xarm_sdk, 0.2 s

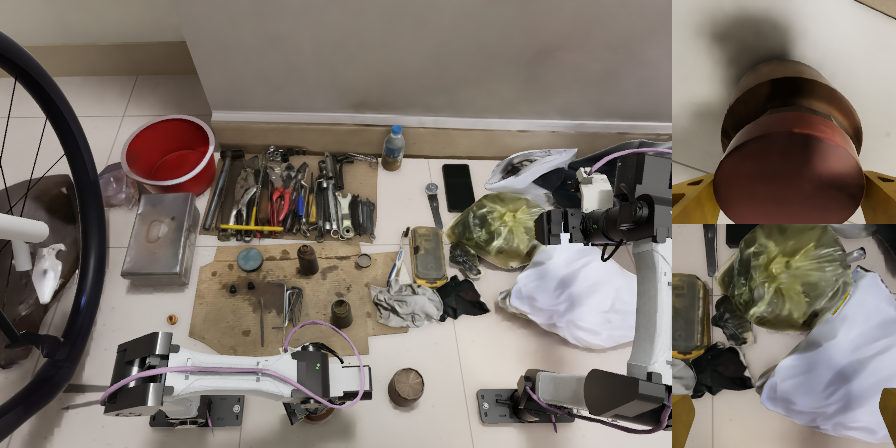R 281 -401 304, 45 3 -89, 3 -100 -2, 94. L 11 95 90, 1 3 -100, 43 -90 -2, 70. Camera -104 44 994, 51 1 -86, -1 -100 -1
right.set_servo_cartesian([281.4, -400.9, 303.8, -178.8, -26.7, 1.1])
right.set_gripper_position(850)
left.set_servo_cartesian([11.2, 95.3, 89.8, -178.8, -1.1, 25.8])
left.set_gripper_position(626)

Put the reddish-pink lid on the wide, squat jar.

left.set_servo_cartesian([12.3, 94.8, 75.9, -179.8, 0.0, 25.4])
left.set_gripper_position(592)
